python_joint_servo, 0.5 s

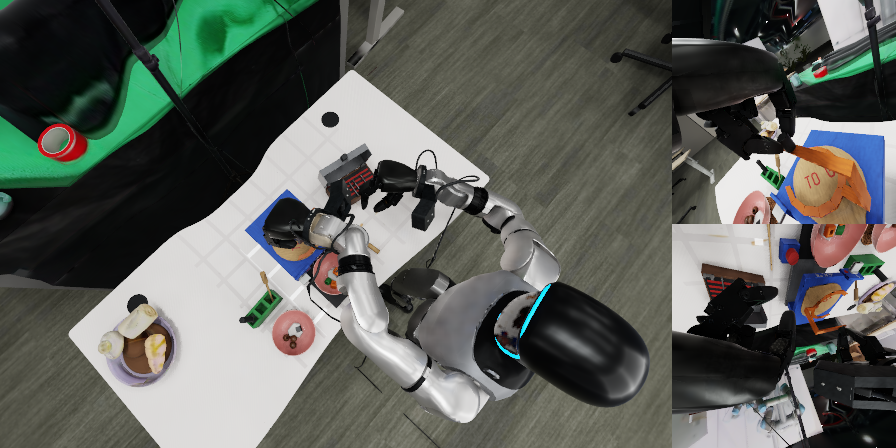R joints -16 -44 12 -14 -14 4 14, 319 -97 217, 12 62 -78, 80 40 44, 24, tips -8 70 128, 1 104 125, -44 51 62. L joints -98 16 -99 38 -14 63 -18, 424 67 249, 0 22 -98, -100 8 2, 14, tips -14 -77 124, -12 -100 123, -52 -48 59. Camera 248 129 950, 15 -19 -97, -80 -61 0
right.servo_j([-0.274, -0.765, 0.207, -0.236, -0.237, 0.078, 0.244])
right.gripper.move(0.024)
right.move_thumb(-0.008, 0.070, 0.128)
right.move_index(0.001, 0.104, 0.125)
right.move_middle(-0.044, 0.051, 0.062)
left.servo_j([-1.715, 0.284, -1.734, 0.668, -0.243, 1.099, -0.308])
left.gripper.move(0.014)
left.move_thumb(-0.014, -0.077, 0.124)
left.move_index(-0.012, -0.100, 0.123)
left.move_middle(-0.052, -0.048, 0.059)

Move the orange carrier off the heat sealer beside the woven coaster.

right.gripper.move(0.031)
right.move_thumb(-0.008, 0.071, 0.127)
left.servo_j([-1.749, 1.043, -1.768, -0.031, -0.195, 0.860, -0.188])
left.gripper.move(0.000)
